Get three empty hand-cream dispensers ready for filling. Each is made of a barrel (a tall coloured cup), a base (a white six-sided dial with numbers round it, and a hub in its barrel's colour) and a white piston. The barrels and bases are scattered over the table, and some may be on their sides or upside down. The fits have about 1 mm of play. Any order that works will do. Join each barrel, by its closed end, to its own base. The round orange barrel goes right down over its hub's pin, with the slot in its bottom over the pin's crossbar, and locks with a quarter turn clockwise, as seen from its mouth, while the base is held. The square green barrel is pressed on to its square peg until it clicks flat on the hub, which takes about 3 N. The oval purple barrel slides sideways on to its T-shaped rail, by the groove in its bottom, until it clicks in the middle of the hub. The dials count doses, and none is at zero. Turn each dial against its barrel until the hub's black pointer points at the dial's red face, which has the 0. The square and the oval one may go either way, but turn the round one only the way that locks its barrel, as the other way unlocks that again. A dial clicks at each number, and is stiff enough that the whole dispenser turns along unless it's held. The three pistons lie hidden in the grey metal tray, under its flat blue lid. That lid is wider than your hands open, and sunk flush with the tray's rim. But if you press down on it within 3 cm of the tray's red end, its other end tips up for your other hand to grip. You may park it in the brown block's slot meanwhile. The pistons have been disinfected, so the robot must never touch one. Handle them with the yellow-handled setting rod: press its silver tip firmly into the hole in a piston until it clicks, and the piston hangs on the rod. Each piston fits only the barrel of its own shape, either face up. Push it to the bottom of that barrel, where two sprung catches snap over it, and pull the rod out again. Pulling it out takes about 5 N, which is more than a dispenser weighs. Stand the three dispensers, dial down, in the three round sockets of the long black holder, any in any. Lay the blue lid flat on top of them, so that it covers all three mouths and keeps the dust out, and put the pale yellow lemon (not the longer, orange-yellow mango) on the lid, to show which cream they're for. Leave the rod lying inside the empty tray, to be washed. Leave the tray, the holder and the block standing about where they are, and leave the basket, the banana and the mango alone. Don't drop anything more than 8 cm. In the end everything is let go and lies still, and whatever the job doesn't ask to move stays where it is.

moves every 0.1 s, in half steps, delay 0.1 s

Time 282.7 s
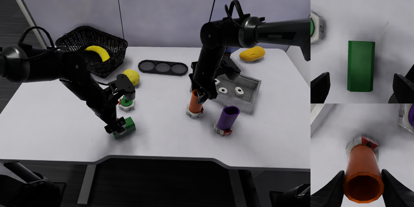C551 R534616350498600499522499403042 L470619330522597512549500413072

L502534504500500500493
R500504500 L503544506
R500504500 L503544506
L503538508
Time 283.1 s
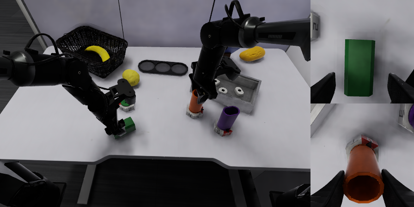C551 R534616350498600499522500403042 L470624329522597512548499412062

R500504500 L503532508
R500504500 L503528508
L501524506
L500524504
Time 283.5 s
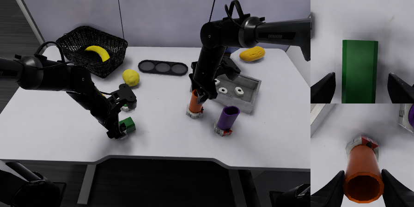C551 R534616350498600499522500403042 L470628330523597512548499412062

R500504500 L500524504
R500504500 L500524504
L501518506
L501512506
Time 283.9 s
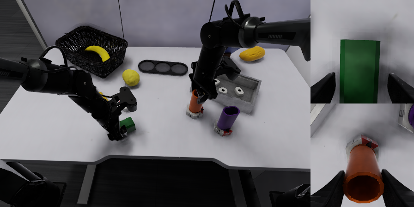C551 R534616350498600499522500403042 L470631330523597512548499412062

R500504500 L500508504
L498506504
R500504500 L498506504
R500504500 L500506502
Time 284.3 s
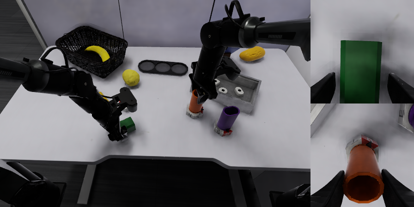C551 R534616350498600499522500403042 L470631330523597512548500412062

hold
hold
hold
hold
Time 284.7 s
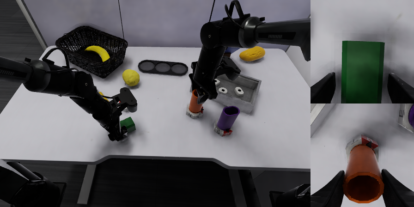C551 R534616350498600499522500403042 L470632330523597512548500413062

R500504500500500500518 L500500500500500500460
R500504500500500500518 L498500500500502500460
R500504500500500500515 L500500500500502500460
L500500500500500500462
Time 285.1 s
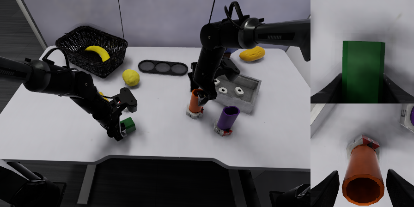C551 R533616350498600500522500403058 L470632330523597512548500412039

R500496498 L500500500500500500462
R500496498 L500500500500500500462
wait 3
R500488500 L500492500
R500480500 L500482500
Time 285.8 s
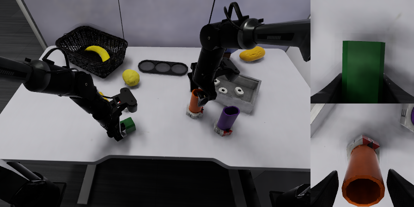C551 R533617350498600500522500403059 L470632330523597512548500412039

R500462500502500504500 L502464504504500500490
R498448502503498506500 L505448512508500497490
R494440501503494514500 L507434530518500494490
R490440499502488522500 L510430541528500494490
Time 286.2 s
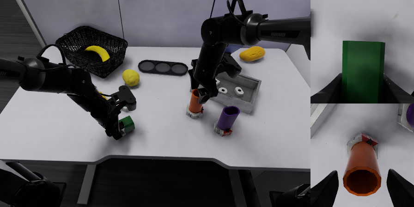C551 R533612350497600500523501403059 L470628330523596513548500413039

R484450497501482530500 L513430553535498491490
R480458500501476536500 L515432561543498488490
R476462502503474540500 L520428569549500486490
R474462504504474542500 L522424566551500484490
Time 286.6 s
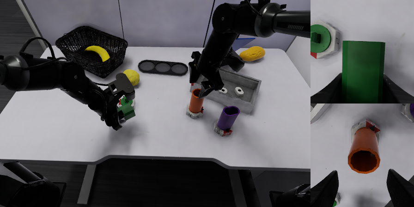C551 R530605350480598499534506406059 L472618339527590533550516415039

R477460508508474542500 L526430566549500484490
R479458508510476541500 L528434568549502484490
R481454512516478541500 L539446575549504484490
R481452512518478541500 L547454578549506484490
